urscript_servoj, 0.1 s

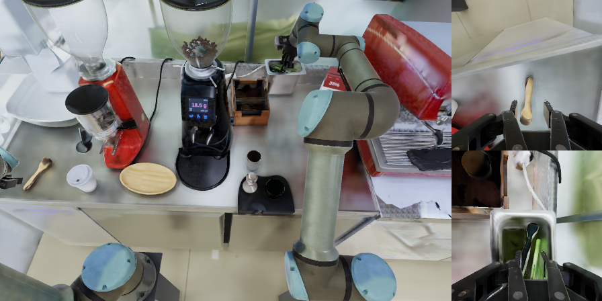R joints 88 -40 51 -117 -83 87, 887 -194 154, 30 12 -95, 95 4 30, 32. L joints 148 -70 115 -145 -119 70, 292 804 83, 48 -12 -87, 25 97 0, 43. Camera -114 49 934, 55 0 -83, 4 -100 2
servoj([1.5357, -0.7068, 0.8831, -2.0499, -1.4466, 1.5104]) # right
rq_move(162) # right
servoj([2.5781, -1.2273, 2.0089, -2.5265, -2.0706, 1.2283]) # left
rq_move(128) # left

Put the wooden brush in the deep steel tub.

servoj([1.5333, -0.7351, 0.8667, -2.0064, -1.4457, 1.5081]) # right
rq_move(163) # right
rq_move(127) # left
